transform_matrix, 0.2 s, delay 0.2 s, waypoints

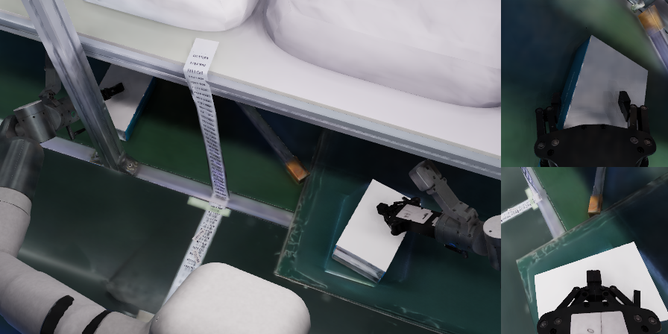R 457 -134 133, 21 78 -59, 91 -38 -18, 0. L 542 551 29, 78 -6 -62, 31 -82 47, 70. Camera -62 -63 1279, 40 16 -90, 38 -93 0
right matrix: 0.362 0.909 0.207 0.457 0.496 -0.376 0.782 -0.134 0.789 -0.180 -0.587 0.133; gripper: 0.000
left matrix: 0.537 0.314 0.783 0.542 0.566 -0.822 -0.058 0.551 0.625 0.475 -0.619 0.029; gripper: 0.070

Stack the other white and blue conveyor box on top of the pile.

right matrix: 0.406 0.888 0.218 0.461 0.466 -0.406 0.786 -0.111 0.787 -0.218 -0.578 0.131
left matrix: 0.606 0.214 0.766 0.540 0.512 -0.842 -0.170 0.534 0.608 0.496 -0.620 0.034
